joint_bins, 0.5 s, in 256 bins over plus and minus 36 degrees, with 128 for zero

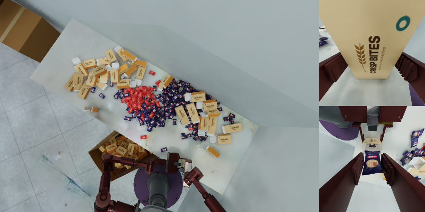R joints 66 93 131 96 -44 57 -38, 323 -109 208, 2 -17 -99, 99 17 0, 29. L joints 34 70 -10 -109 -33 21 -4, 323 -116 56, 16 -95 -28, -99 -17 1, 67. Camera 585 188 1441, 10 3 -99, 29 -96 0

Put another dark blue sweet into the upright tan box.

120 121 120 137 123 109 128 68 128 128 128 128 128 128 128 176
